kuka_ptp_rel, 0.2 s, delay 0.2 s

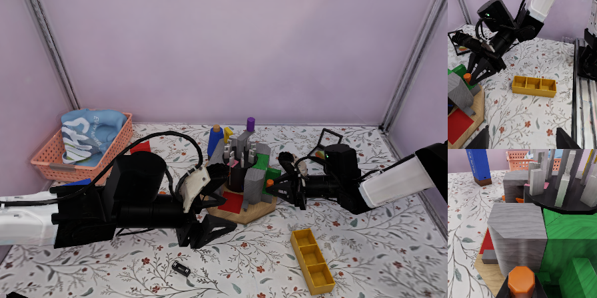R joints 26 112 49 35 -48 -21, 357 -101 94, 25 92 -30, 97 -26 2, 18. L joints -61 75 49 1 10 3, 171 18 225, 27 -87 -40, -95 -30 2, 62. Camera -171 12 679, 76 2 -65, 2 -100 0

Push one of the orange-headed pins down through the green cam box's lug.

R: PTP_REL {A1 -0.33, A2 -0.36, A3 -0.20, A4 -0.74, A5 -0.51, A6 -0.79}
R: GRIP(36.1)
L: PTP_REL {A1 3.45, A2 2.89, A3 -0.16, A4 2.65, A5 -5.98, A6 -4.22}
L: GRIP(33.0)
